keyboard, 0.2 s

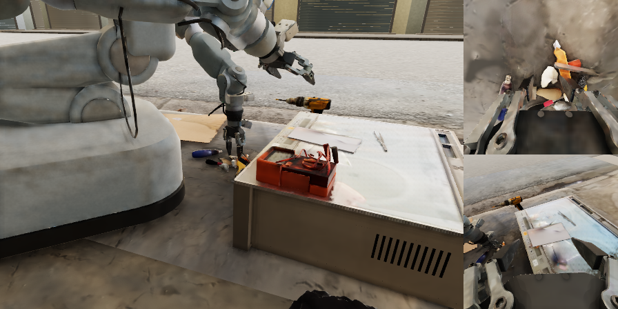R 163 141 790, 59 59 55, 67 2 -74, 101. L 10 493 1131, 0 100 0, 68 0 -74, 51. Camera 512, 0 40 92, 100 0 0

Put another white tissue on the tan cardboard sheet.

L> f2
